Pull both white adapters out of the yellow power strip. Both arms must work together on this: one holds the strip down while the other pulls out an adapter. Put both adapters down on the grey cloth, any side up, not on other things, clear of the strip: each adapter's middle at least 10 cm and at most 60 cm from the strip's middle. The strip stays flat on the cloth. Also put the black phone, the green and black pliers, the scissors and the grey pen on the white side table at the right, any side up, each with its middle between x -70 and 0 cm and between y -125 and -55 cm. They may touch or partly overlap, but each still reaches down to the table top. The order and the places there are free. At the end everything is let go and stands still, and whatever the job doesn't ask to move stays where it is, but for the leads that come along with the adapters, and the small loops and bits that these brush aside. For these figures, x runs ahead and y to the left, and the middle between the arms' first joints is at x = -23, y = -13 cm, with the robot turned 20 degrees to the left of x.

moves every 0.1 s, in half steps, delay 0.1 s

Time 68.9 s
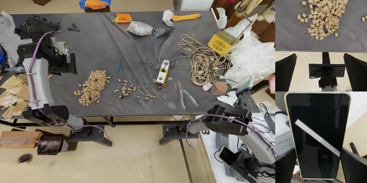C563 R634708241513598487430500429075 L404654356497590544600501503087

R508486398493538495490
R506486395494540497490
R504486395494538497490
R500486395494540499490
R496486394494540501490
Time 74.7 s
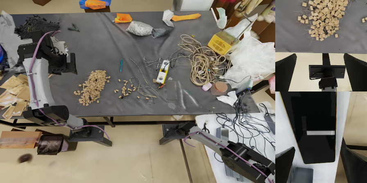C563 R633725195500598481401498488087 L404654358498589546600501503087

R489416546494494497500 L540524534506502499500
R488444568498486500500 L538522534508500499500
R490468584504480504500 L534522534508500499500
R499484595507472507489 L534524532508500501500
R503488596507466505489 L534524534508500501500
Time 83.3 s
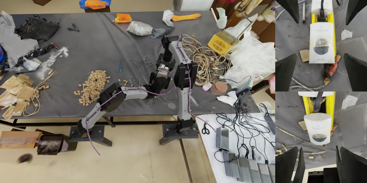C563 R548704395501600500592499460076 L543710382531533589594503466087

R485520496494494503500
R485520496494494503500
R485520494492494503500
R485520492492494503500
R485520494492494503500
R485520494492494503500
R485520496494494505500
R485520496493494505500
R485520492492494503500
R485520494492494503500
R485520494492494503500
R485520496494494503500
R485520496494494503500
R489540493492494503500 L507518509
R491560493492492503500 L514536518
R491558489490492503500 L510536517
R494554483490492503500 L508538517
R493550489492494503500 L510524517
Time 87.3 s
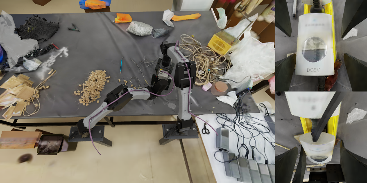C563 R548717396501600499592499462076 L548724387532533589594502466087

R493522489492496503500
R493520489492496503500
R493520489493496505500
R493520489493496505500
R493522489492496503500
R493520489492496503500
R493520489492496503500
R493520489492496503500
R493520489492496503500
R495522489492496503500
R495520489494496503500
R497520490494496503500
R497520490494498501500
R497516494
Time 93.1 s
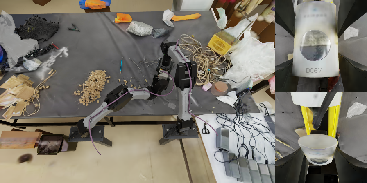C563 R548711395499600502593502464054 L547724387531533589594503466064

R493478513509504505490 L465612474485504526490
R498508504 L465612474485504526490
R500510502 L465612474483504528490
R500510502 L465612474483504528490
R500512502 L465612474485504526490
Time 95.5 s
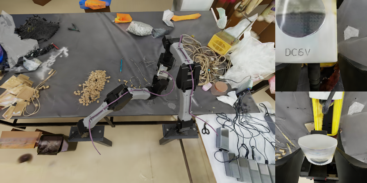C563 R547703397496599510593507465054 L547724387531533589594503466064

R506522497491502493490 L506476503504500496517
R505526493489502493490 L506476503504500496517
R505534493487502491490 L499452490500500498515
R508538497489502491490 L489428475498500502500
R507538495489502491490 L488410469498502502500
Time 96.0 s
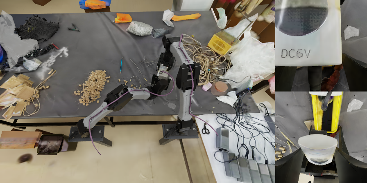C563 R547702396496600508593506465054 L547724387530534589594504466080

R507536495489502491490 L481398454
R509536495489502489490 L477394440503500494500
R510536497489502489490 L478404432505500493500
R532538482491508491490 L477412426505498491500
R554540464491514493490 L471420425505498491500
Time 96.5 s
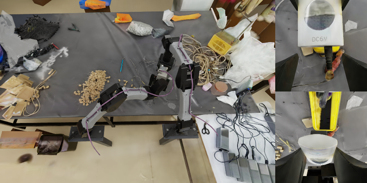C563 R547703394497600505593504465054 L541715379530537588593507465080

R568538448489518493490 L468422431505496491500
R582518446493522495490 L481430454505496489500
R585508448498524496490 L491438475505496489500
R581510448496522496490 L491452489505494491500
R576522445494522497490 L491460491503496494500
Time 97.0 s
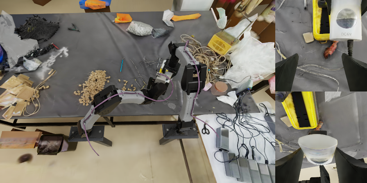C563 R558707385498600500589502455054 L538709370531536588593506464080

R574534445492522497490 L493458491503496494500
R568536444492520497490 L495458491503496494500
R552558458494514499490 L495458491503496494500
R535578472496508498490 L495456491503496494500
R523584475494504497490 L495456493503498494500
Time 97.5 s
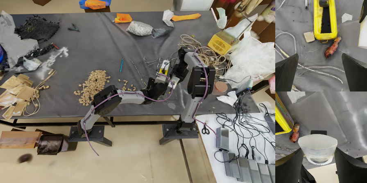C563 R570712377498600500583502445054 L538709370530537588594506465080

R517576474492502497490 L497456492505498491500
R515572476490502497490 L497456492505498491500
R513570476488502497490 L495456491505498493500
R513570476488502497490 L495458491503498494500
R513562474486504498525 L495456491503498494500
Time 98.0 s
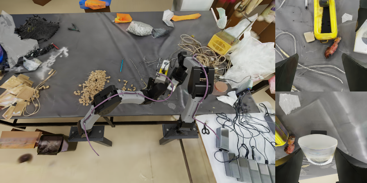C563 R570721377498600503584503445054 L538709370530536588594506465080

R513550474486504498525 L495456493503498494500
R513542476488504497521 L497456492503498494500
R513542476488504497500 L497456492503498494500
R513542476488504497500 L497456492503498494500
R513540476488504497500 L497456492503498494500
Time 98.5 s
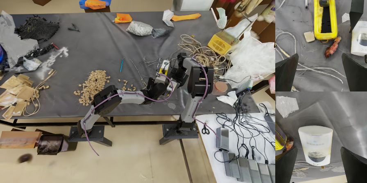C563 R570723377498600502584503445078 L538709370530536588594506465080

R513540476488504497500 L497454492505498493500
R513516476486504498500 L497458492505498493500
R513496474486504498500 L497474492504498496500
R514482482490504499500 L497490492
R514484500 L499494492
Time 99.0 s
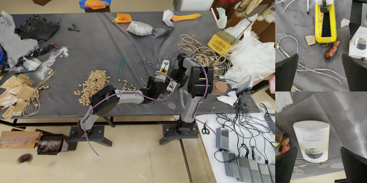C563 R570722374498600497584500445078 L537705370530534589594505466080

R515480504 L499494492
R514478500 L499492492
R514474502 L499492492
R515476504 L499492492
R515480504 L499492492
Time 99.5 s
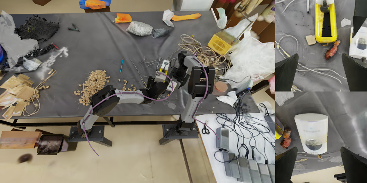C563 R570717374498600497584500445078 L537705370530534589594505466080

R514484502 L499494492
R514484502 L501492492
R516484502 L500490496
R515488504 L500490498
R514494502 L500492500
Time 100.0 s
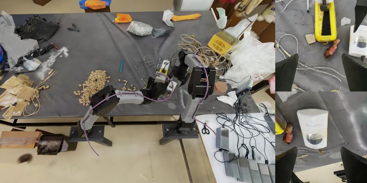C563 R570714374498600497584500445078 L537705369530534589594505466080

R514498500 L500492500
R514500500 L500494500
R514500500 L500494500
R514500500 L500492500
R514500500 L500492500
R514500500 L500492500
R512500501 L500494500
R508500499 L500492498
R504500500 L500494500
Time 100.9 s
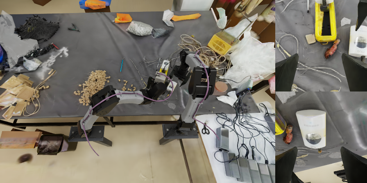C563 R572713374498600497583500444078 L537705369530534589594505466080

L500494500
L500494498
L500494500
L500494500
L500496498
L500496498
L500496500
L502494500
L502494500
L502494500
L502494500
L502494500
L502494500
L502494500
L502494500
R501484524504496498500 L503496522505512506460
R504468548509492495500 L505496544508526513460
R502460572515490492500 L503506558509538523460
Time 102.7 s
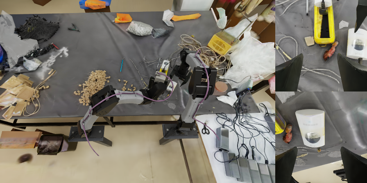C563 R572710376499600499583500444078 L539702370533532589593503464052

R496470571511488491500 L496516573510544531460
R490486568507486491500 L498522573512548535467
R482494569505484491500 L508526566512552537491
R468498570507484491500 L521532558512554535500
R462502571509484489500 L529534559514554533500
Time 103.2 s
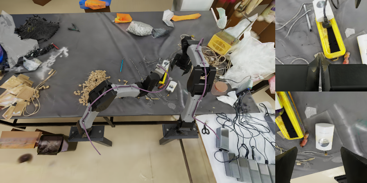C563 R573698391504599513586503449078 L537700383547530583583518447000

R449512568507484489500 L535548556512554533500
R445520565505484489500 L536562552512554535500
R457528543501490492500 L530560533507542527500
R460536535499492494500 L531562527507540525500
R462536535501494494500 L533560524507538523500
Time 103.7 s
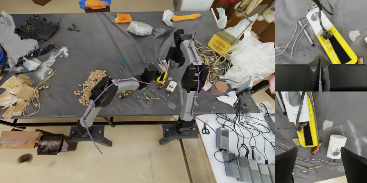C563 R565695403508597523590503458078 L541701393562531571563534430000

R458536539501492494500 L531558527506536521500
R463538530499494494500 L519558522502528520500
R467540528500496496500 L516558520502524518500
R472540523500496496500 L518554518502522514500
R471540526 L518556518502522514500
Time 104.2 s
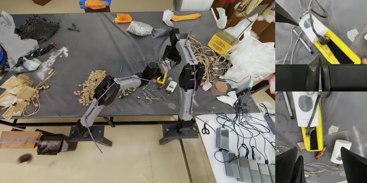C563 R561695408510596527592501461078 L546703396570534563549541423000

R471540524500496498500 L514560517500520514500
R470542522 L510560517500518514500
R470542522498498496500 L510558517499516512500
R470544522498498496500 L510556519499516512500
R472544517 L508556517499514510500
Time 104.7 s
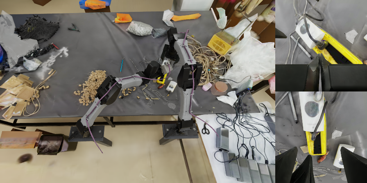C563 R558696411511595529593501463078 L550705397573536558540545421000

R477540513 L502554514499512508500
R481536512 L497552512497510508500
R481534510 L497550510497508508500
R481536510 L497550512497506506500
R481536508 L497550510497506506500
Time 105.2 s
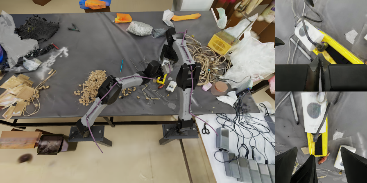C563 R558697412512595530593500463078 L550706397575536556537547420000

R481538508 L497550510495506507500
R481538508 L497552510495506507500
R481538508 L497550510495506507500
R481538508 L497550510495506507500
R481538508 L497550510495506507500
R481538508 L497550512497506506500
R481538508 L497550512497506506500
R485532506 L495546509497504506500
R490518503 L499534506496504504500
R496504502 L498530504496504504500
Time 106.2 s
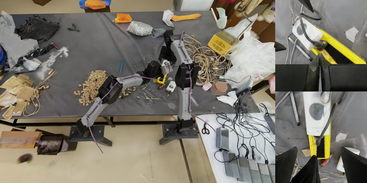C563 R555701413512595527593499464078 L550708398575538555536547419000

R498498504 L499530506496504504500
L499530506
L499530506
L499530506
L499532506
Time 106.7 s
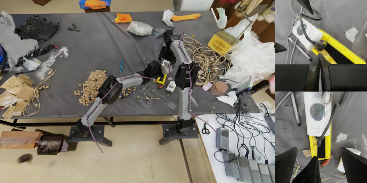C563 R555701413512595528593499463078 L550708398575538555536547419000

L499532506
L499532506
L498534504
L498534504
L498534504
L498534504
L498532504
L496530504
L496518504
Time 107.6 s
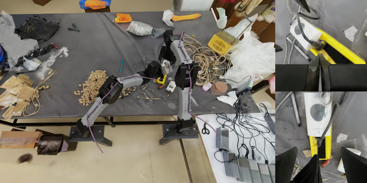C563 R555701413512595528593499463078 L550710398575539554534547418000

L498508504
L498506504
L500506504
R500518500498498502500 L506528513
R500534502494498503500 L510550521
R502550498488500503500 L506574515496500504500
R501562492484498504500 L499580508495500507500
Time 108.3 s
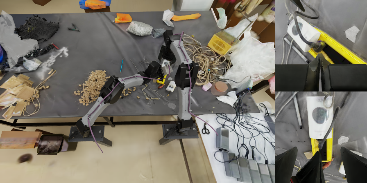C563 R555703415512595529593500463078 L551715400575540553534546418000

R501544494489500505500 L498552504
R501534494491500507500 L498532502496502502500
R502534496491500507500 L494538499494500505500
R500530496493498507500 L494538499494500505500
R500532496493498507500 L494532499
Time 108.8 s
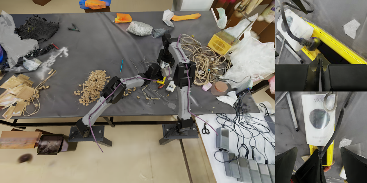C563 R554711414512597523593498464078 L552720401574541553533546418000

R502526496495500507500 L496528500496500502500
R503528494493500507500 L496524500
R503528490491500505500 L496526500
R505532489491500505500 L496528498
R505528491491500507500 L494530499
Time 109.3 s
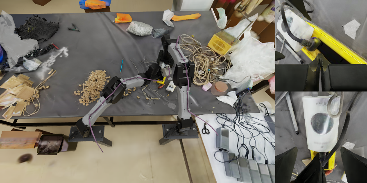C563 R554715415511597522593498464078 L552720401574541553533546418000

R505526491493500507500 L494534499494500503500
R505528493493500507500 L494536497494500505500
R507524491493500507500 L494536497494500505500
R509520489493500505500 L492536497494500505500
R509516489493500505500 L494536497494500505500
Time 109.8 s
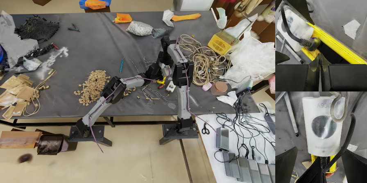C563 R553717415509597520593498464078 L552720401574541553533546418000

R511514491494500505500 L494536497494500505500
R511514491494500505500 L494536497494500505500
R511514491493500505500 L494536497494500505500
R511514489493500505500 L494536497494500505500
R511514489493500505500 L494536497494500505500
